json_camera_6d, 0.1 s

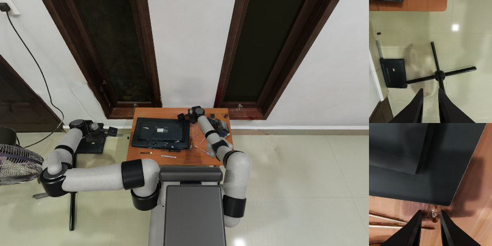R 61 -11 1412, -3 46 89, -22 -87 44, 21. L -446 92 1091, -1 54 84, 0 84 -54, 17. Camera 1191, 1 -54 -84
{"right": {"position": [0.061, -0.011, 1.412], "rotation": [-0.974, 0.186, -0.126, -0.224, -0.868, 0.444], "gripper": 0.021}, "left": {"position": [-0.446, 0.092, 1.091], "rotation": [1.000, 0.006, 0.009, 0.000, 0.843, -0.539], "gripper": 0.017}}

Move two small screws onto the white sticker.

{"right": {"position": [0.061, -0.012, 1.412], "rotation": [-0.974, 0.187, -0.126, -0.224, -0.868, 0.443], "gripper": 0.022}, "left": {"position": [-0.446, 0.091, 1.091], "rotation": [1.000, 0.006, 0.009, 0.000, 0.843, -0.538], "gripper": 0.018}}
